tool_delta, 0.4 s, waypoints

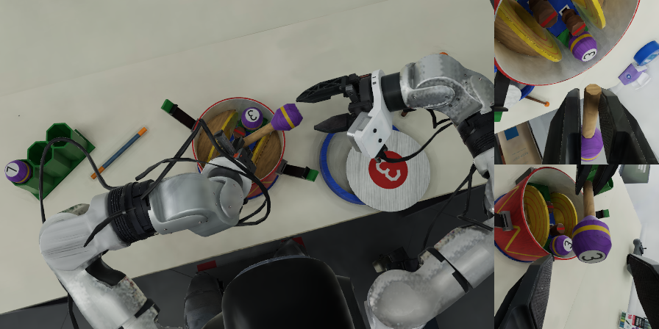R 95 707 236, -85 52 -5, -49 -76 43, 55. L -9 746 196, 21 71 67, -52 -49 69, 12. Camera 932, 0 98 22, 100 0 0

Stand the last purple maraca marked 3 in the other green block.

R500503533500501500501 L500500500500500500488
